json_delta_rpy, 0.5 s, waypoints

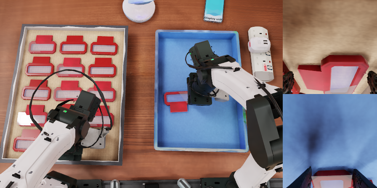R 297 -143 16, 0 14 -99, -100 2 1, 45. L 153 249 53, 0 33 -94, -100 3 1, 79. Camera 35 22 888, 30 0 -95, -1 -100 -1

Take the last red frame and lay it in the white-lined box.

{"right": {"position": {"x": 13.8, "y": 5.2, "z": 69.8}, "rotation": {"roll": 1.4, "pitch": -6.2, "yaw": 0.0}, "grip": 0.34}, "left": {"position": {"x": 11.1, "y": -4.3, "z": 49.7}, "rotation": {"roll": -2.3, "pitch": -5.4, "yaw": 0.6}}}
